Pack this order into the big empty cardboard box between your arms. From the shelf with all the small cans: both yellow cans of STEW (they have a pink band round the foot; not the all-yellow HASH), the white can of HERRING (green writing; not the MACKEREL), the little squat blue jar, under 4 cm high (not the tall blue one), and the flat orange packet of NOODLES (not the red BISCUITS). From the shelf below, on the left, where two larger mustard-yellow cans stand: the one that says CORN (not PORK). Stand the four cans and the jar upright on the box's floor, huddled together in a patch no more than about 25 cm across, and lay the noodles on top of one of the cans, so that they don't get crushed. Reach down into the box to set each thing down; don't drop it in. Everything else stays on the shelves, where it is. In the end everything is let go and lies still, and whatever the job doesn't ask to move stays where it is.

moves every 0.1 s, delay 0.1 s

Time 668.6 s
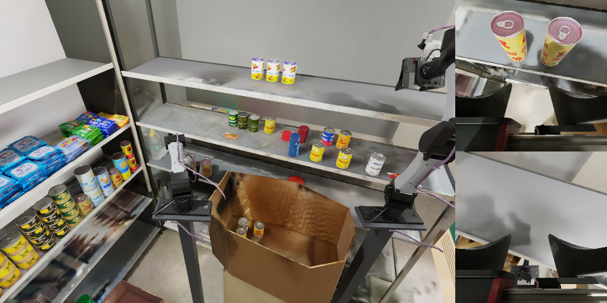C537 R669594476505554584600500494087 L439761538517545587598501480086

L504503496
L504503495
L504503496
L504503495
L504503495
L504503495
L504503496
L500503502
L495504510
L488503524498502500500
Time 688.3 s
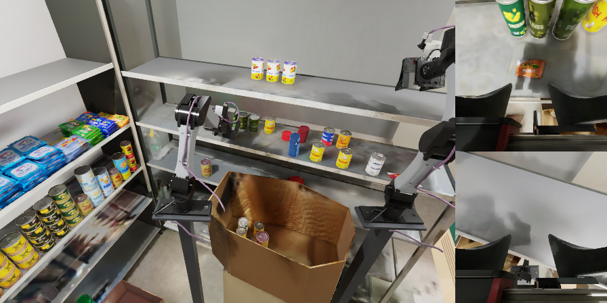C537 R669594476505554584600500494087 L498687538530555578592505461086

L512497502500508494500
L510496501500506495500
L507497500500505496500
L506497500500504497500
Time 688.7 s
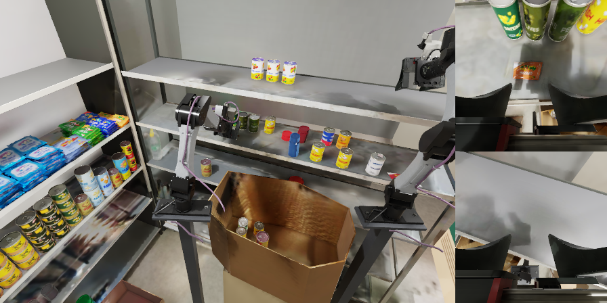C537 R669594476505554584600500494087 L499687539534555577591502458086

L505497500500503497500
L505498500500503498500
L505498500500503498500
L505497500500503498500
L505498500500503498500
L505498500500503498500
L504498500500503498500
L505498500500503498500
L505498500500503498500
L504498500500503498500
L504498500500503498500
L505498500500503498500
L504499500500503498500
L506500503500505500500
L508501507500506502500
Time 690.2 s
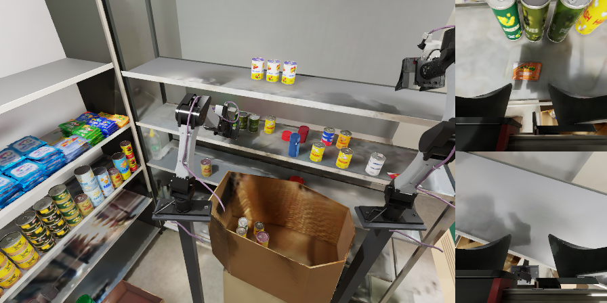C537 R669594476505554584600500494087 L500687539535554576590502457086

L510506514500509506500
L512512518499512509500
L513508517499514510500
L513500514500514510500
